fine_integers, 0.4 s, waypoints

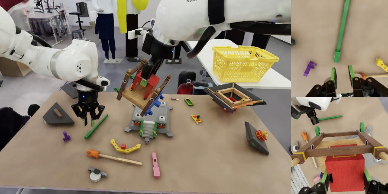R 441 16 281, 14 29 -95, 91 -42 0, 69. L 400 266 77, -20 6 -98, -6 -100 -4, 30. Camera -101 18 577, 82 1 -57, 3 -100 2
44097,1599,28123,-24752,-15784,-4153,6863,40029,26582,7719,-30741,858,3093,3016

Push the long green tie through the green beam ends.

44089,1602,28120,-24753,-15785,-4152,2865,38639,28261,5256,-30911,5549,21,3000
